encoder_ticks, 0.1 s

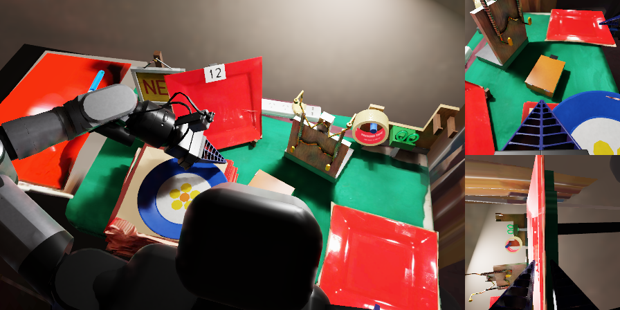R joints 89 -17 14 -143 -22 -33 -12, 146 -309 11, 92 -33 -20, -21 1 -98, 24. L joints -89 91 -80 -106 -24 -48 -17, 376 95 125, 7 -84 -54, -100 -9 0, 0. Camera -76 -40 843, 55 13 -83, 24 -97 0
3055,1855,2210,419,1801,1667,1914,24,1032,3078,1134,842,1770,1498,1855,0

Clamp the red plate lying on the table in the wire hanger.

3053,1865,2213,415,1799,1676,1909,0,1032,3078,1134,842,1770,1498,1855,0
